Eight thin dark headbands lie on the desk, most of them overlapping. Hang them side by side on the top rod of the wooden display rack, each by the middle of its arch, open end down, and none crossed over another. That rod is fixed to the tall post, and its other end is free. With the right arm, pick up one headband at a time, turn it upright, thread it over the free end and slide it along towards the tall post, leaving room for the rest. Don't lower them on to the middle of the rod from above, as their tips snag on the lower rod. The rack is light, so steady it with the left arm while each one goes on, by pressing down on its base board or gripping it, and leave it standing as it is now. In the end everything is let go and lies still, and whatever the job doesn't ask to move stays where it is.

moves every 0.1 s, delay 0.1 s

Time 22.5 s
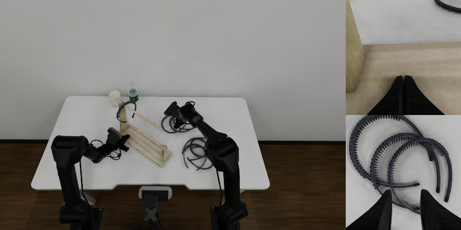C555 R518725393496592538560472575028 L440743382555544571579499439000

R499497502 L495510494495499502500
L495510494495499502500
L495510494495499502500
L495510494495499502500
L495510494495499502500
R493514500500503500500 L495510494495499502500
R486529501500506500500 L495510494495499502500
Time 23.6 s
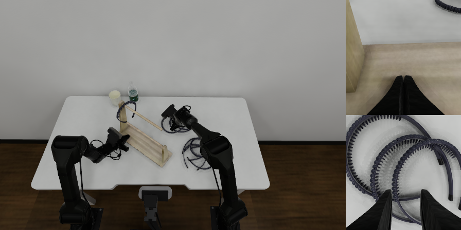C555 R515736394500592539566471569028 L440743382555544571579499439000

R495523504 L495510494495499502500
R495517504 L495510494495499502500
R496509502 L495510494495499502500
R496504502 L495510494495499502500
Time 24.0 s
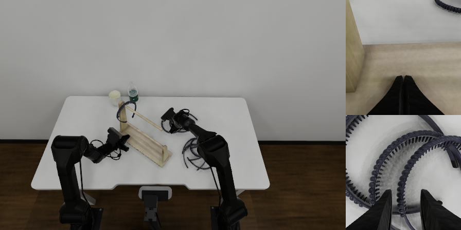C555 R514743395501592538567471569028 L440743382555544571579499439000

R497502501 L495510494495499502500
R497502501 L495510494495499502500
R497502501 L495510494495499502500
R497502500 L495510494495499502500
R498501500 L495510494495499502500
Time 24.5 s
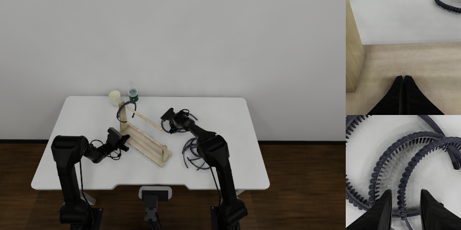C555 R514744396500592539567471569028 L440743382555544571579499439000

R498501500 L495510494495499502500
L495510494495499502500
L495510494495499502500
L495510494495499502500
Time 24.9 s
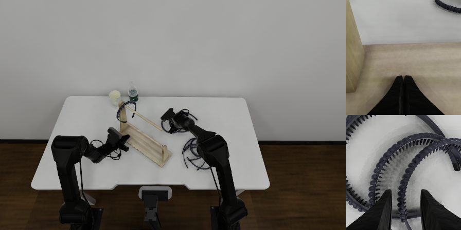C555 R514744396500592539567471569028 L440743382555544571579499439000

L495510494495499502500
L495509494495499502500
L495509494495499502500
R500500500500500500473 L495509494495499502500
R501500500500500500473 L495510494495499502500
R501500500500500500487 L495510494495499502500
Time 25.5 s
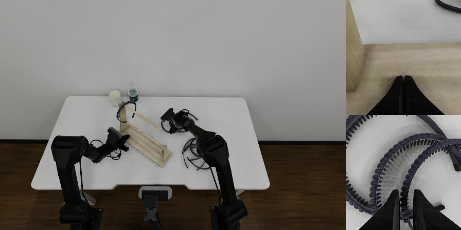C555 R513744396500592539567471569011 L440743382555544571579499439000

R501500500500500500494 L495510494495499502500
R501500500500500500494 L495510494495499502500
R501500500500500500494 L495510494495499502500
R501492500 L495510494495499502500
R501484499 L495510494495499502500
R502472495499501503494 L495510494496499502500
R502461491499502506494 L495510494495499502500
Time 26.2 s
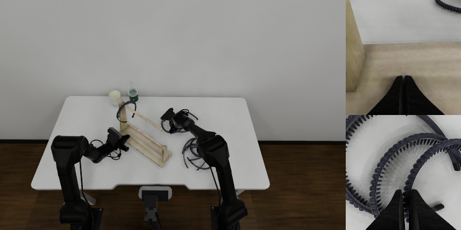C555 R514743396500592539566471569007 L440743382555544571579499439000

R503453480499504515494 L495509494495499502500
R506452469499506522494 L495510494495499502500
R508452458501510530494 L495510494495499502500
R507449454505513535494 L495510494496499502500
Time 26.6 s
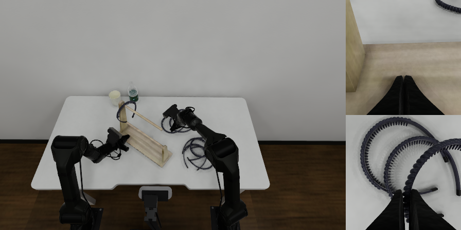C555 R513728388486591539573483566007 L440743382555544571579499439000

R501448451509516537494 L495510494496499502500
R495447451512518536494 L495510494496499502500
R487447450513519536494 L495510494495499502500
R479447447513518536494 L495510494495499502500
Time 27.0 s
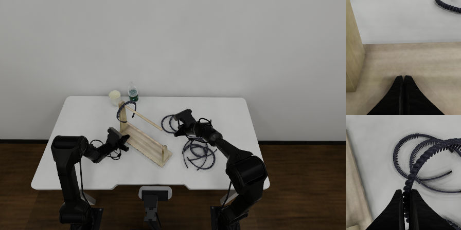C555 R512711372461576552585509551007 L440743382555544571579499439000

R474446446511515535494 L495510494495499502500
R473446447509513533494 L495510494496499502500
R473445449506512533494 L495510494496499502500
R474445449503512533494 L495510494496499502500
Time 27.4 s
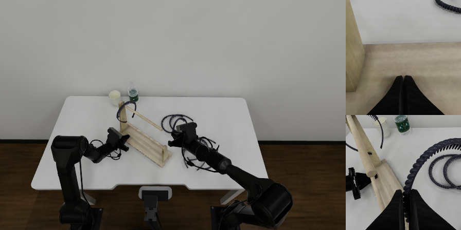C555 R501692354445550567584536541007 L440743382555544571579499439000

R478456463504515527494 L495510494495499502500
R482466476505517519494 L495510494495499502500
R482476492508517512494 L495510494495499502500
R479482501510516508494 L495510494496499502500
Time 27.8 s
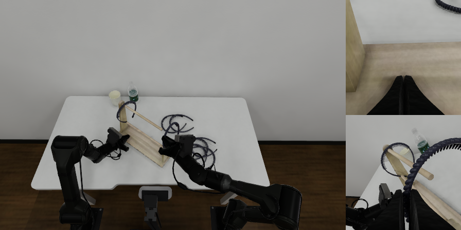C555 R491676342445528578575557532007 L440743382555544571579499439000

R475490509509512505494 L495510494496499502500
R473495512507508503495 L495510494496499502500
R481497509504503502495 L495510494495499502500
R490498504 L495510494495499502500
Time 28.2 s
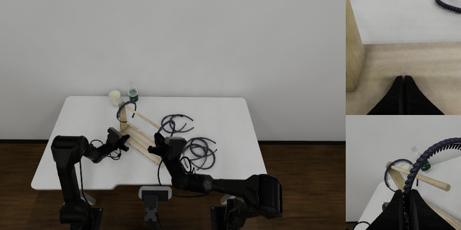C555 R484674344455519587577558527007 L440743382555544571579499439000

R496497501 L495510494495499502500
R497497501 L495510494496499502500
R498498501 L495510494496499502500
R498498501 L495510494496499502500
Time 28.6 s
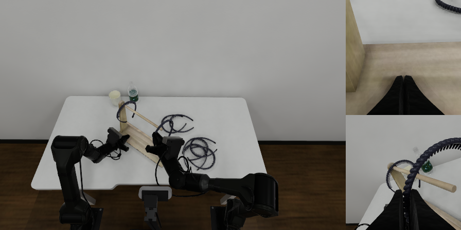C555 R482674345455518587576559527007 L440743382555544571579499439000

R498499501 L495510494495499502500
L495510494495499502500
L495510494495499502500
L495510494496499502500
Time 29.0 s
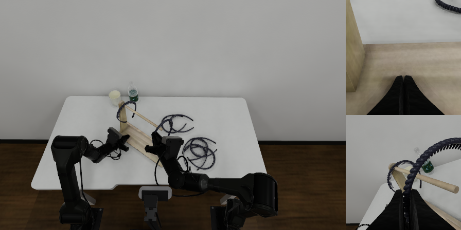C555 R481673345455517587576559528007 L440743382555544571579499439000

L495510494496499502500
R495505504 L495510494496499502500
R490511507 L495510494495499502500
R485516510 L495510494495499502500
R484518513 L495510494495499502500
R484517515501500500495 L495510494496499502500
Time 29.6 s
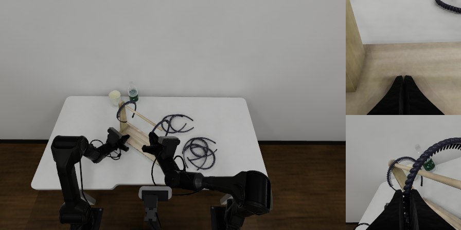C555 R477678347454518587576558528007 L440743382555544571579499439000

R483516516 L495510494496499502500
R482515517 L495510494496499502500
R481513517 L495510494495499502500
R478511519501501501495 L495510494495499502500
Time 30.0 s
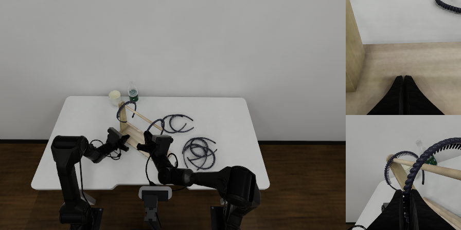C555 R471684352454517587576558529007 L440743382555544571579499439000

R475510521 L495510494495499502500
R470509526502500501495 L495510494496499502500
R466507529 L495510494496499502500
R462506531 L495510494495499502500
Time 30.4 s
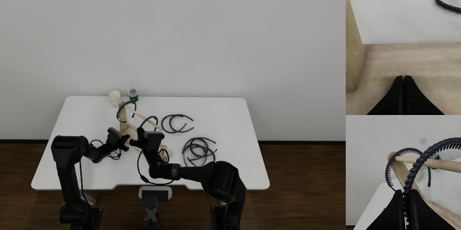C555 R461688360454515588576558529007 L440743382555544571579499439000

R460505530501499500495 L495510494495499502500
R462505529 L495510494495499502500
R465505528501499500495 L495510494496499502500
R470506525 L495510494496499502500
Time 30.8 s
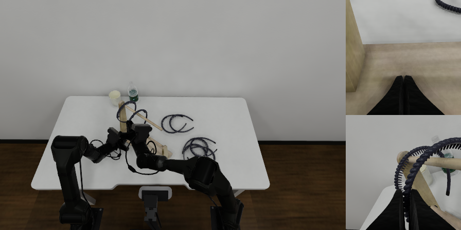C555 R447689370453513588575558532007 L440743382555544571579499439000

R474507523 L495510494496499502500
R481508522500499499495 L495509494495499502500
R486508520501499499495 L496509494495499502500
R493509516502499499495 L495510494495499502500
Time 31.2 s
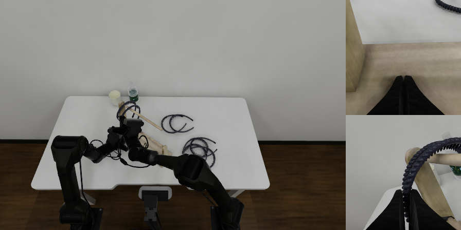C555 R439692378453511587574558533007 L440743382555544571579499439000

R496508512502499498495 L495510494496499502500
R498505506 L495510494496499502500
R499502503 L495510494496499502500
R500502501 L496510494495499502500
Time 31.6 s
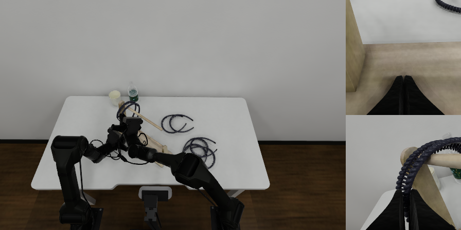C555 R437694382453510588575556534007 L440743382555544571579499439000

R500502501 L495510494495499502500
R500502501 L495510494495499502500
R499502500 L496510494496499502500
R499502500 L495510494496499502500
R499502500 L495510494496499502500
L495510494495499502500
